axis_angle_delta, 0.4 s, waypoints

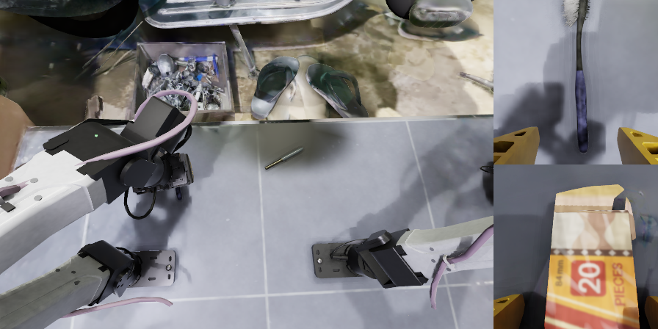R 147 -660 176, -22 -66 -72, -95 30 1, 85. L 190 162 222, 19 5 -98, 20 -98 -2, 54. Camera 55 5 719, 30 -3 -95, -4 -100 2

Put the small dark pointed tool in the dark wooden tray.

right gripper: 8.4
left position: 0.5 0.4 -2.2; rotation: 0.00 0.07 1.00 1.9; gripper: 5.4
